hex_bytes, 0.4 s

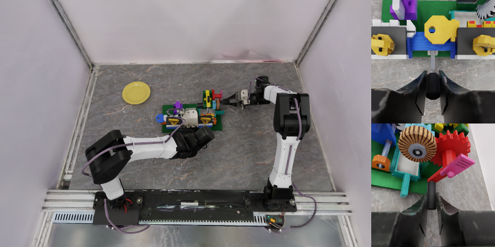R 163 901 609, -97 22 8, -4 -49 87, 15. L -9 881 437, 0 56 83, 100 -4 3, 19. Camera 962, -3 88 48, 100 3 0

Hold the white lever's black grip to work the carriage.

800800800800800800FFF8738657EC7A47007D4FFF
